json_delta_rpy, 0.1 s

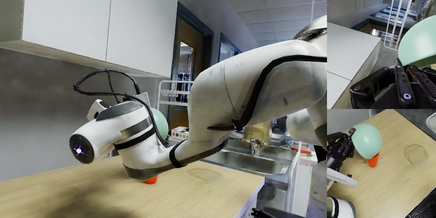R 575 130 259, 31 -93 20, -16 -26 -95, 6. Camera 81 736 307, 55 -84 -4, -83 -55 8

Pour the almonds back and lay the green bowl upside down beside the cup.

{"arm": {"grip": 0.00}}
